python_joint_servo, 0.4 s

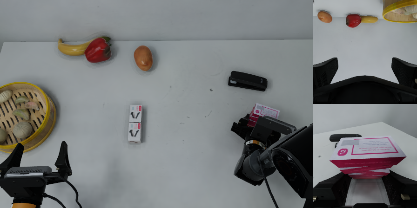R joints 33 114 -21 60 -58 -4, 323 -274 25, 77 -34 -53, -40 -92 0, 67. L joints 2 -3 0 -3 17 -1, 183 300 196, 98 4 -20, -5 100 -3, 100. Camera 3 2 830, 43 4 -90, 3 -100 -3
right.servo_j([0.579, 1.990, -0.369, 1.039, -1.010, -0.063])
right.gripper.move(0.067)
left.servo_j([0.042, -0.050, -0.009, -0.056, 0.292, -0.022])
left.gripper.move(0.100)

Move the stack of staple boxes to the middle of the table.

right.servo_j([0.459, 1.966, -0.247, 0.511, -1.095, 0.011])
right.gripper.move(0.064)
